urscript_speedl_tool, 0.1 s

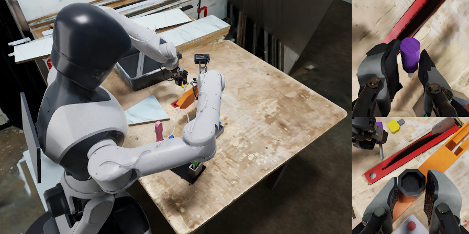R 123 821 1025, -7 57 82, 100 3 6, 29. L 40 923 1139, 40 90 20, 92 -38 -13, 17. Camera 1037, 0 73 69, 100 0 0

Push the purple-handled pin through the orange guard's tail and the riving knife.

speedl(in_tool([0.000, 0.000, 0.000, 0.00, 0.00, 0.00]), a=5) # right
rq_move(255) # right
speedl(in_tool([0.224, 0.116, 0.108, -0.56, -0.04, -0.36]), a=5) # left
rq_move(255) # left
